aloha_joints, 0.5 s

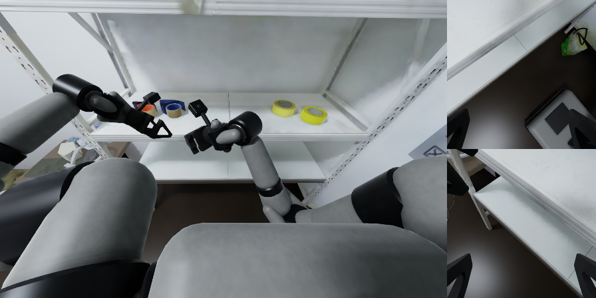R joints -4 -6 -45 -135 7 88 7, 461 142 113, 58 57 -59, 71 -71 1, 89. L joints -2 81 21 -126 64 61 -40, 499 285 107, 38 -50 -78, -63 -75 18, 89. Torso joints 675. Base. Camera 65 55 445, 71 -1 -70, 0 -100 1
[-0.038, 1.407, 0.366, -2.203, 1.122, 1.062, -0.699, 0.99, -0.063, -0.098, -0.779, -2.362, 0.123, 1.535, 0.128, 0.99, 0.675, 0.000, 0.000, 0.000]

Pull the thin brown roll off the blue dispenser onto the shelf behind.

[-0.038, 1.407, 0.366, -2.203, 1.122, 1.062, -0.699, 0.99, -0.063, -0.098, -0.779, -2.362, 0.123, 1.535, 0.128, 0.99, 0.675, 0.022, 0.011, 0.000]
